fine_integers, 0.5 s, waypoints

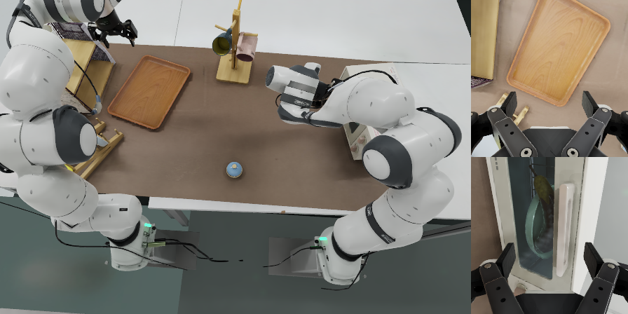R 521 -381 182, 14 -87 -47, 8 -46 88, 80. L 592 459 318, 9 0 -100, 15 -99 1, 88. Camera -153 8 1077, 40 1 -92, 6 -100 2
52124,-38136,18218,20492,1742,938,7974,59241,45851,31828,31269,2343,1472,8760

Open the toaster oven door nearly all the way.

52650,-40741,16785,20558,1731,952,7622,59241,45850,31829,31269,2343,1472,8760
